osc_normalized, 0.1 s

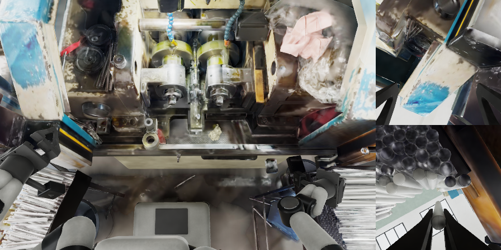R 208 -581 243, 28 -84 -46, 88 2 48, 12. L 276 255 472, 77 1 -63, -35 84 -41, 89. Camera 104 -97 1080, 33 0 -94, 0 -100 0

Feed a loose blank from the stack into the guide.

[-0.001, 0.005, -0.003, 0.002, 0.002, 0.003, 1.00, 0.000, 0.000, 0.000, 0.000, 0.000, 0.000, -0.99]
